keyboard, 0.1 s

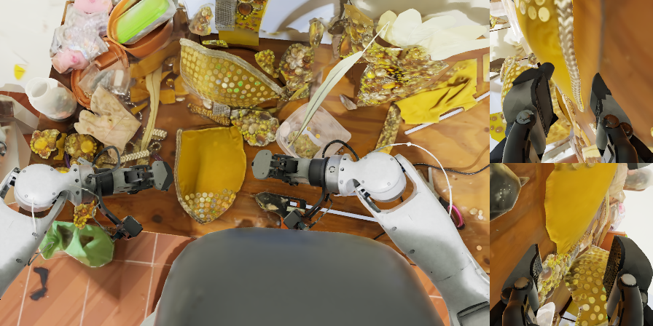R 36 882 170, -88 45 14, -44 -90 8, 61. L -172 901 154, 87 47 16, -46 88 -9, 30. Camera 944, 0 98 20, 100 0 0

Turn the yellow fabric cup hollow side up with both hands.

R> a2 f1 w1 x1 L> a1 x1
